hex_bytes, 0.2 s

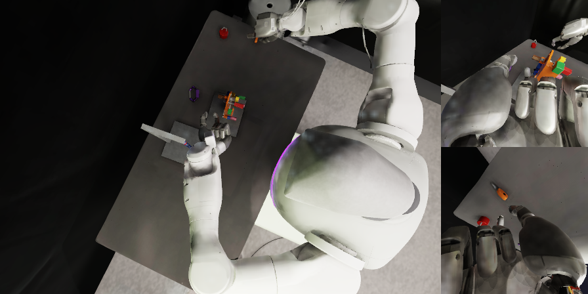R 164 1020 585, -14 96 25, 91 23 -34, 23, tips -51 -71 198, -48 -100 197, -29 -70 100, -9 -76 95, 8 -85 85. L -37 887 207, -13 5 99, 76 64 7, 30, tips -47 77 194, -44 114 194, -23 78 97, -4 79 90, 17 85 83. Camera 1089, 0 100 9, 100 0 0

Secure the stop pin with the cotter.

81080680C80D85D74DBB5800800800800800800800800800800800800800800800800800800800800800ADE800800800800800800800800800800800800800800800
